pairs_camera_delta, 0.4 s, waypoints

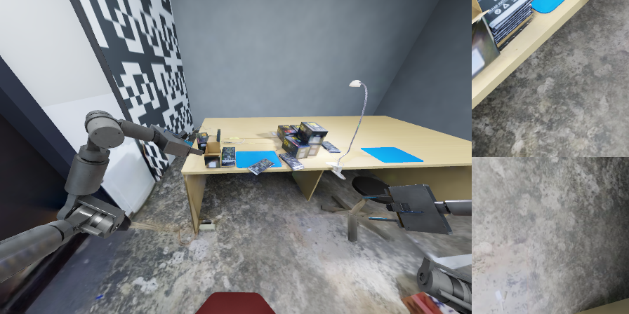R 558 211 548, -41 33 85, 0 -93 36, 74. L -180 -39 578, 50 16 85, 71 49 -51, 74. Base. Camera 609, 0 -83 -56

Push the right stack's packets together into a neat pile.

R: position x=+0 y=+0 z=+0 rotation rx=+0.1 ry=-0.2 rz=+0.0 | L: position x=-1 y=+1 z=+1 rotation rx=-0.2 ry=-0.3 rz=-0.1 | base forward=+19 left=+6 turn_left=+0.0
